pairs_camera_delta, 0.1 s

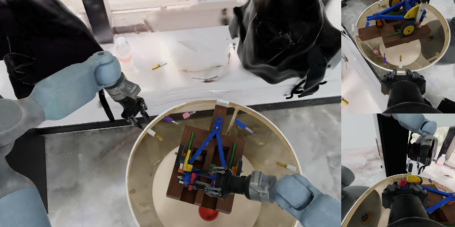R 70 198 1044, -83 -2 55, 28 -88 39, 36. L -91 41 1218, 35 58 74, -56 76 -34, 32. Camera 1232, 0 -40 -92

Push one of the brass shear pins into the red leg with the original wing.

R: position x=+0 y=+0 z=+0 rotation rx=+0.0 ry=+0.1 rz=-0.1 grip=+1 | L: position x=+1 y=+4 z=+6 rotation rx=-0.1 ry=+0.0 rz=+0.0 grip=-1
